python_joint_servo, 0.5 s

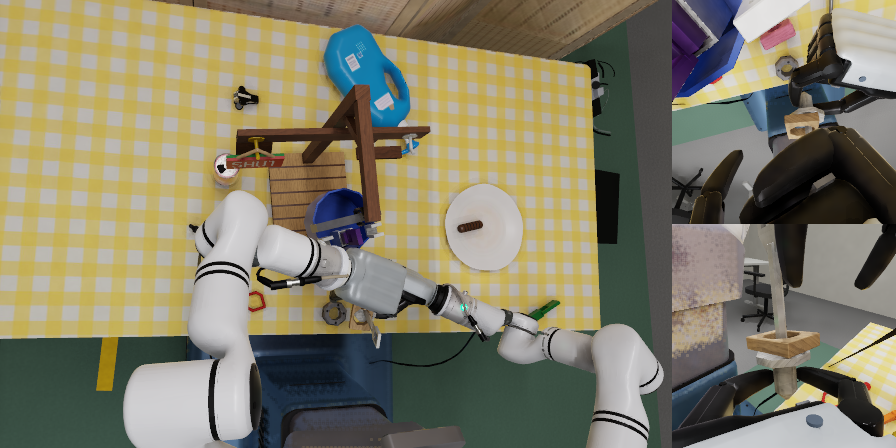R joints 51 -88 -8 -78 -105 67 70, 277 -10 179, -60 79 -13, 78 61 10, 17, tips -7 80 132, -5 121 138, -14 89 85, -32 88 81, -51 93 79. L joints -95 -68 19 -64 131 81 -49, 292 19 258, -39 2 -92, -24 -97 8, 71, tips 13 52 135, 14 140 143, 20 86 84, 37 87 77, 56 94 73. Camera 347 258 1032, 10 -25 -96, -1 -97 25
right.servo_j([0.898, -1.536, -0.145, -1.353, -1.832, 1.168, 1.229])
right.gripper.move(0.017)
right.move_thumb(-0.007, 0.080, 0.132)
right.move_index(-0.005, 0.121, 0.138)
right.move_middle(-0.014, 0.089, 0.085)
right.move_ring(-0.032, 0.088, 0.081)
right.move_little(-0.051, 0.093, 0.079)
left.servo_j([-1.651, -1.180, 0.330, -1.110, 2.289, 1.420, -0.863])
left.gripper.move(0.071)
left.move_thumb(0.013, 0.052, 0.135)
left.move_index(0.014, 0.140, 0.143)
left.move_middle(0.020, 0.086, 0.084)
left.move_ring(0.037, 0.087, 0.077)
left.move_little(0.056, 0.094, 0.073)

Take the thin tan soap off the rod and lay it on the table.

right.gripper.move(0.000)
left.servo_j([-1.693, -1.232, 0.333, -1.117, 2.256, 1.349, -0.937])
left.move_index(0.014, 0.139, 0.143)
